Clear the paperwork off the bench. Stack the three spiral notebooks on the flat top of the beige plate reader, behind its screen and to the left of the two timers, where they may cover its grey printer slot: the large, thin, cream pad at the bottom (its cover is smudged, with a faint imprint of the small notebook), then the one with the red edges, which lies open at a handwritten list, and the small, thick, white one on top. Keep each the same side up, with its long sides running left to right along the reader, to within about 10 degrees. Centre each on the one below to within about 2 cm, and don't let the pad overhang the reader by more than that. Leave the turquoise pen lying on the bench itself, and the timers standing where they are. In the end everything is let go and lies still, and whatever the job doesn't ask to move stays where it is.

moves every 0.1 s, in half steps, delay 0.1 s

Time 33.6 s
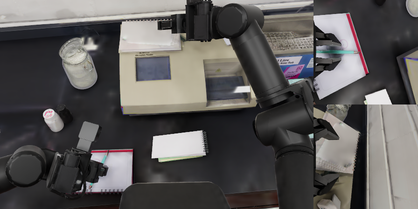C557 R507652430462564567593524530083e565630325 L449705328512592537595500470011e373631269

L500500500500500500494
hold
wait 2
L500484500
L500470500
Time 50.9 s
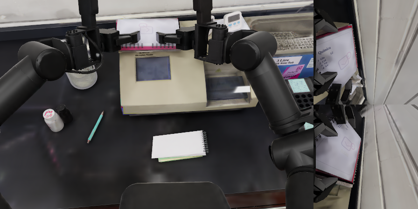C557 R504652424438541567578531554095e578649319 L474650423556540572583470452094e399629310

R476512537 L518524540
R476514521 L518528521
R478514507 L520528507
R477514499 L521530497
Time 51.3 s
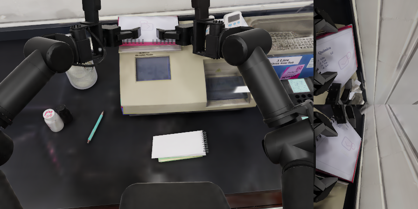C557 R503657431438541567578530554095e574646321 L474655430556540572583470452093e405630314

R477516493 L521530494
R487508491 L514518493
R495500490 L505508491
R502500491 L499500492
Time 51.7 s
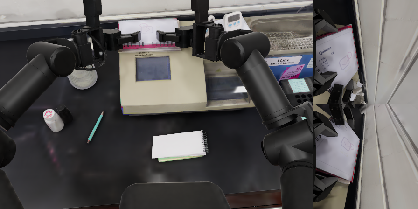C557 R504659431437540566578531555094e574647321 L474659430557540572582470452093e405631314

R507498492 L492500493
R511494496 L488496495
R514490499e518488500 L483492498
R513472498e518482500 L488478495
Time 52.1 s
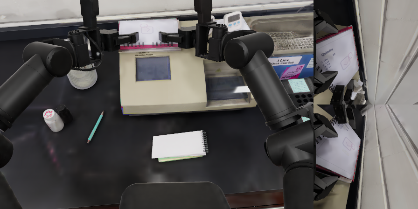C557 R505658430435540565576532556092e576646320 L471658429558540571581469451090e403631313

R514460496 L491464492
R504446483 L496450483e487494491
R504438474 L497444473e482494487
R502458483 L500466482
